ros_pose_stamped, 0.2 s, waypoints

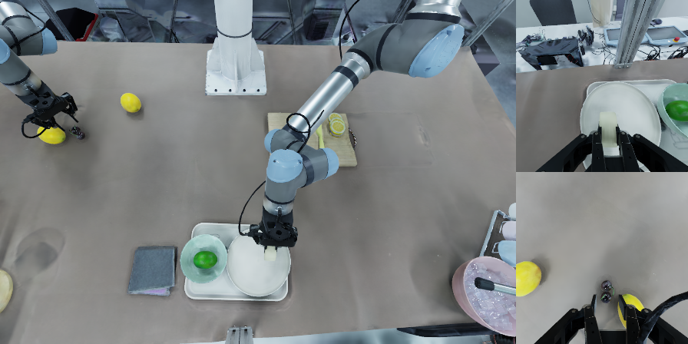R 323 -587 82, 1 0 -100, 73 -68 1, 47. L 773 87 68, 49 -5 -87, -12 -99 0, 26. Camera 857 2 808, -41 8 -91, 6 100 6
right_pose: {position: {x: 0.3233, y: -0.5872, z: 0.0820}, orientation: {x: 0.916, y: 0.401, z: 0.004, w: 0.001}}
right_gripper: {position: 0.0466}
left_pose: {position: {x: 0.7728, y: 0.0868, z: 0.0679}, orientation: {x: 0.965, y: -0.057, z: 0.256, w: 0.013}}
left_gripper: {position: 0.0263}

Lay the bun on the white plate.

right_pose: {position: {x: 0.3233, y: -0.5872, z: 0.0820}, orientation: {x: 0.916, y: 0.401, z: 0.004, w: 0.002}}
right_gripper: {position: 0.0462}
left_pose: {position: {x: 0.7804, y: 0.0858, z: 0.0405}, orientation: {x: 0.965, y: -0.057, z: 0.256, w: 0.013}}
left_gripper: {position: 0.0269}
